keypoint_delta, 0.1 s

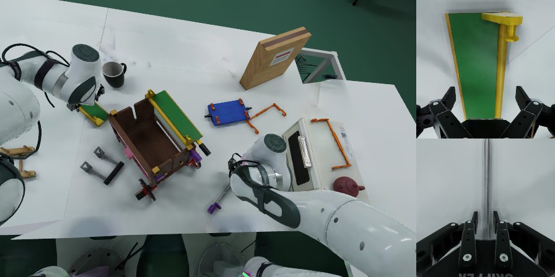R 286 854 245, -3 100 -3, 78 1 -63, 30. L -369 833 518, -30 95 7, -62 -14 -77, 87. Camera 868, 17 89 43, 98 -19 0

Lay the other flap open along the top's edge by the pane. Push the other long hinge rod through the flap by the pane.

R502502498497500506504501500 L495514507498500505496496507
